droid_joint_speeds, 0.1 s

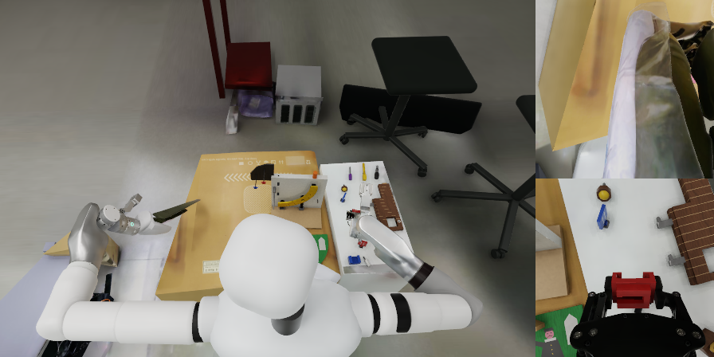R joints 11 62 -32 -124 -37 59 53, 428 -322 123, 62 -18 -76, -24 -97 4, 43. L joints -38 85 55 -82 -31 0 -66, 384 417 113, 19 -48 -86, 19 -84 51, 70. Camera -160 33 1250, 56 -1 -83, -4 -100 -1

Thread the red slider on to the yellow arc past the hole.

[-0.22, -0.29, 0.16, -0.04, -0.59, -0.12, 0.20, 1.00, 0.00, 0.00, 0.00, 0.00, 0.00, 0.00, 0.00, 0.00]
